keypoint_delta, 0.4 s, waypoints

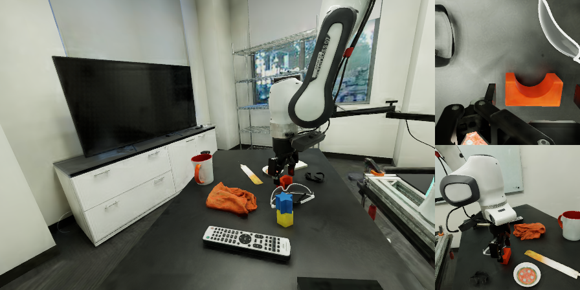R 206 333 574, 0 100 -1, -79 0 -61, 88. Camera 360, -4 28 96, 99 12 0

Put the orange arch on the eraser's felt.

R501509502497501499504501505
